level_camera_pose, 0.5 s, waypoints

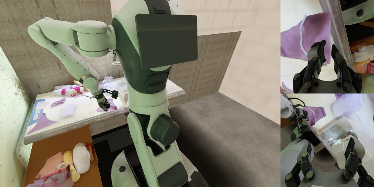R -170 302 916, -30 96 -1, 14 5 99, 90. L -245 613 731, 24 97 3, 10 1 -99, 12. Camera 629, 0 55 84, 100 0 0
R458576479470596499514505599090 L439653433524597503510501401012

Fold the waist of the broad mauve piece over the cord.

L439653432524597503510500400000
